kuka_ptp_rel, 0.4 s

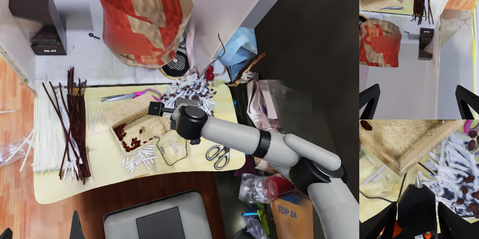R joints -60 23 -69 -90 9 79 -45, 477 -99 117, 10 -13 -99, 92 -37 14, 49. L joints 49 74 126 -139 13 -67 -75, 277 249 408, 78 -2 -63, 1 100 -2, 89. Camera 307 123 806, 23 -30 -93, -24 -94 24

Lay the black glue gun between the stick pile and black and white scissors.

R: PTP_REL {A1 10.52, A2 6.61, A3 14.17, A4 -1.74, A5 50.25, A6 8.73, A7 58.35}
R: GRIP(6.9)
